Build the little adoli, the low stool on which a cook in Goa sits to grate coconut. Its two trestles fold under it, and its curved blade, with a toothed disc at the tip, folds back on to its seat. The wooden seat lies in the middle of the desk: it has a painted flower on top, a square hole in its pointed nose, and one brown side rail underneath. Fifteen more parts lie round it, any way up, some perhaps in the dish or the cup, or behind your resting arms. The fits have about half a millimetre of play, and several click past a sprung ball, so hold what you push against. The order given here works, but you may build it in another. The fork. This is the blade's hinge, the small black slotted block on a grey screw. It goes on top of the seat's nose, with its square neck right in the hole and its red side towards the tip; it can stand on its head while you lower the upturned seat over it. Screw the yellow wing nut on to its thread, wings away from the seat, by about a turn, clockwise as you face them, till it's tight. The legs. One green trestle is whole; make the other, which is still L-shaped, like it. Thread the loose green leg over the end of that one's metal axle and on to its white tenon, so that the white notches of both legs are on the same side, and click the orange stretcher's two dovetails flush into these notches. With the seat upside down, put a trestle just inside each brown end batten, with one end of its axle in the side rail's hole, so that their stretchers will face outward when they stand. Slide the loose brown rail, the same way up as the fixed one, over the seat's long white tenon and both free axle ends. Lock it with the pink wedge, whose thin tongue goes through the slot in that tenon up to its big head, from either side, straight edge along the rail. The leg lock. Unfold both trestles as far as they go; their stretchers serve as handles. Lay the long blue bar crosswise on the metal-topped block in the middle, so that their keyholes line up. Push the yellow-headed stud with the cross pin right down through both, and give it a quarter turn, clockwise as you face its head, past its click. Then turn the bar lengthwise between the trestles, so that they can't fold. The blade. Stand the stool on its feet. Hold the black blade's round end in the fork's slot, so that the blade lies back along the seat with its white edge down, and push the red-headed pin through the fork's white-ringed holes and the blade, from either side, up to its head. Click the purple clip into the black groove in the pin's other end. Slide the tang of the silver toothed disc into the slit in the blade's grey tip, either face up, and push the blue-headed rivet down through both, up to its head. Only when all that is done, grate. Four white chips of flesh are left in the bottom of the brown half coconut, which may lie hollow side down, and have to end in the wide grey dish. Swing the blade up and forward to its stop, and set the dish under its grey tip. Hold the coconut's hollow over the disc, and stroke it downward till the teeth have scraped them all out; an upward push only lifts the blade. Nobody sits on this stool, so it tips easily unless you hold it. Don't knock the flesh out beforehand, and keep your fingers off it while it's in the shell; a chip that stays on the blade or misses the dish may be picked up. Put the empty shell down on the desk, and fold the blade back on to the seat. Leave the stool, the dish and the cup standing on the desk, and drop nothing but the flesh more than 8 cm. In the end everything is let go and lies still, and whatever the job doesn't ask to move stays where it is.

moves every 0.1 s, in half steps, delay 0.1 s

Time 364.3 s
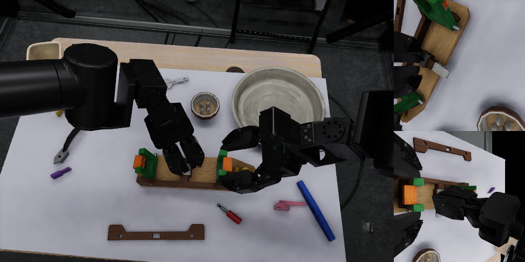C566 R513659301426567506507499600055e609555260 L498669302526592471590488542005e414575280

L494512498
L494512498
L494512498
L494512498
L494512498
L494512498
R498500496 L494512498
R498500494 L494512498
R498500496 L494512498
R498500496 L494512498
R498500496 L494512498
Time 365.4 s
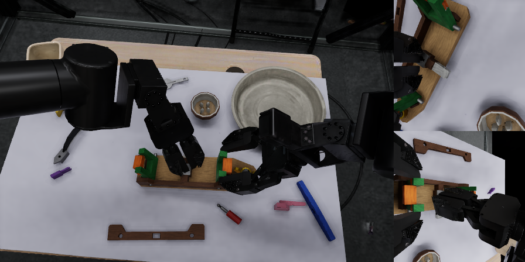C566 R513659301426567506507500600055e609555260 L498669302526592471590488542005e414575280

R498500496 L494512498
R498500496 L494512498
R500500500 L494512498
L494512498
R500500502 L494512498
R498500504 L494512498
R498500506 L494512498
R498500506 L494512498
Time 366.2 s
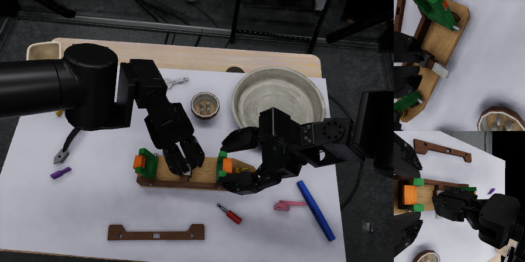C566 R513659301426567505506500600055e609555260 L498669302526592471590488542005e414575280

R498500506 L494512498
R498500504 L494512498
R498500504 L494512498
R498500504502502500516 L494512498
R498500504502502500516 L494512498
